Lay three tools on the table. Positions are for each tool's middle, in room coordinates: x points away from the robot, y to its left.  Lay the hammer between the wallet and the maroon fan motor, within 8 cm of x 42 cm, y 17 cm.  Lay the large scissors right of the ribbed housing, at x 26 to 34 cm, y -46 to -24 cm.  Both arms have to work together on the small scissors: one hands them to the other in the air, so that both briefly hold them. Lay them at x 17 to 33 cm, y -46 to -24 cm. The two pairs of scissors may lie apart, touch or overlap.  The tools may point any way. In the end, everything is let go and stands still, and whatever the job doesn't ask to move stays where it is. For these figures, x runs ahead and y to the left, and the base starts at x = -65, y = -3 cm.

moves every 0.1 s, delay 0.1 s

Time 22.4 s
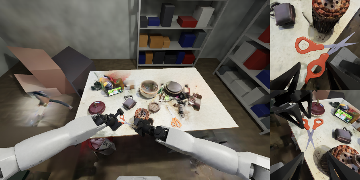C549 R500683321431555547545482587050e629627243 L472689328539585535566500425056e377604240 E500549

R492497499 L500502498
R492497498501498501500
R492496498501497501500
R494499498
R497500499
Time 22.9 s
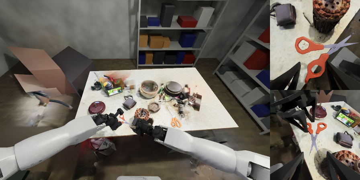C549 R497681321429554545542480589050e627627244 L472689329539585535566501425056e377604240 E500549

hold
R500502498
R500502498
R500502498
R500502499
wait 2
R495503501
R491506503
R484510507
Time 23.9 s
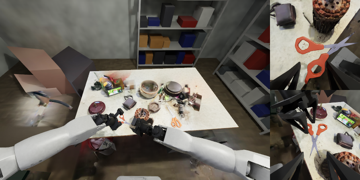C549 R495682321429554545541480589050e626627245 L472689329539585535566501425056e377604240 E500549

R482510509500501500500
R486506508
R489505507
R491506507
R493507508
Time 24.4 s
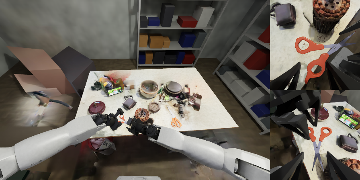C549 R489686324429554545542481589050e619631247 L472689329539585535566501425056e377604240 E500549

R493504506
R493502504
R495503504
R495503505
R494503505
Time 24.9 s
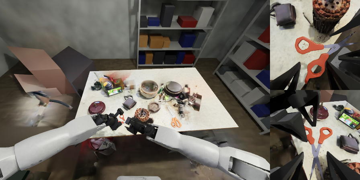C549 R486688326429554546542480589050e616632249 L472689329539585535566501425056e377604240 E500549

R495502504
R497500502500500501460
R500500501500500501460
R501501501500500500464
R500501500499500500477
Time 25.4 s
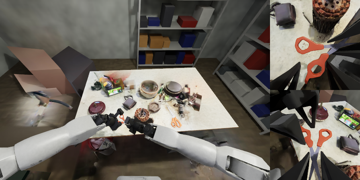C549 R485689327429553546542480588024e614632249 L472689328539585535566500425056e377604240 E500549

R500500500499499500477
R500501500500499500477
hold
hold
hold
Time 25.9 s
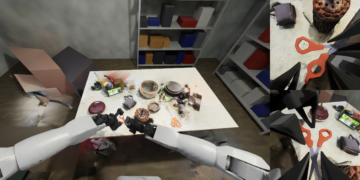C549 R485689327429553546542480589024e614632250 L472689328539585535567500425056e377604240 E500549

hold
L500500500501500500527
L500500500501500500527
L500501499500500500524
R501499502 L500501499499500500506
R501499502
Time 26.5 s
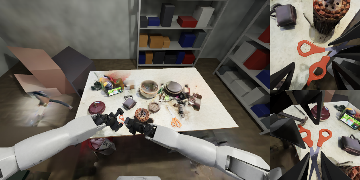C549 R485689326428554544541481589024e614632250 L472689329539585536566501425080e377604240 E500549

R501499502
hold
L495492495
L490483492
R505498498499503500490 L476489493500499501500
R511498497499505501490 L464500497500497501500
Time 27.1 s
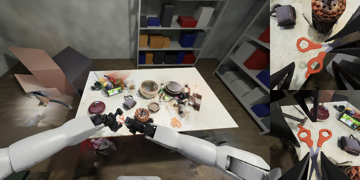C549 R485689327429554545542481589024e615632249 L470685327539585535566501425081e375601238 E500549

R508499496499503501490 L472506498
R515504491498505501490 L475513498498498501477
R521501489498508501490 L475518500499498501477
R526499488498509501490 L471521502499498501487
R530502486497510501490 L466524500498498501500
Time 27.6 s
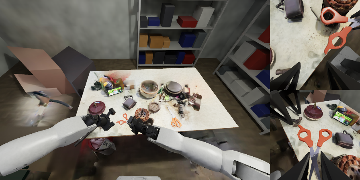C549 R492686327433552553552482583024e619632244 L457689328537585537569501428056e371597235 E500549

R531500487497512502490 L465524501499497501500
R531500485497512502490 L467522502500497502500
R530502484497511502490 L468523500
R531502485497511502490e514500468 L469523500498498501500
R532501488498511502490e513500468 L467523502498497501500
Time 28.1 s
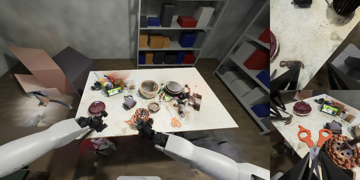C549 R507685323444552564569486571024e627632232 L442699329534586537572501430056e370596233 E500549

R532503490498512502490 L467522502499497501500
R532506491497511502490 L468523501
R533505495497511502490 L469523500499498501500
R536505501498511502490 L468523501499497501500e504510496
R536506503498512502490 L471523501499498501500e506511496
